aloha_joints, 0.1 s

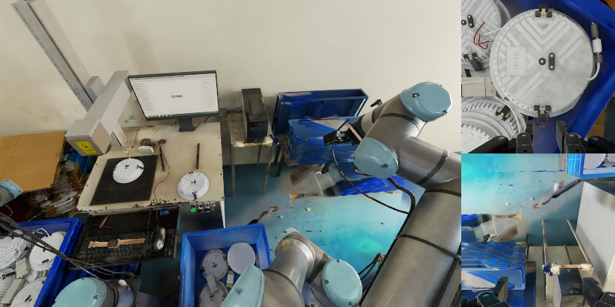R joints 44 -127 111 -94 -70 -42, 370 -448 431, 48 0 -88, 1 100 0, 87. L joints 140 -57 97 -130 -90 106, 302 953 11, 0 -1 -100, 82 57 0, 30. Camera -69 -67 928, 65 -2 -76, -5 -100 -2
[2.445, -0.989, 1.699, -2.275, -1.571, 1.844, 0.35, 0.766, -2.221, 1.931, -1.647, -1.225, -0.728, 1.00]

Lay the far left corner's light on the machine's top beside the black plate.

[2.443, -0.959, 1.715, -2.320, -1.571, 1.847, 0.34, 0.766, -2.221, 1.931, -1.647, -1.225, -0.728, 1.00]
